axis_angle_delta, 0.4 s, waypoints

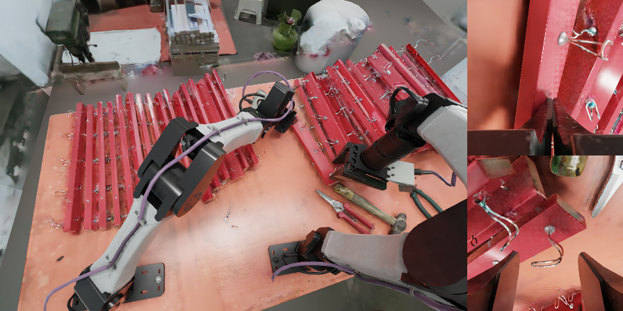R 201 -357 78, -7 -1 -100, -84 54 5, 50. L 411 -303 36, 50 -66 -56, 35 -44 83, 0. Camera 61 -12 553, 41 -11 -90, -14 -99 6

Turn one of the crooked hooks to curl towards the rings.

right position: 0.0 0.0 0.0; rotation: 0.45 -0.49 0.75 0.7; gripper: 1.0
left position: -0.8 0.9 -2.7; rotation: 0.85 0.53 -0.03 4.8
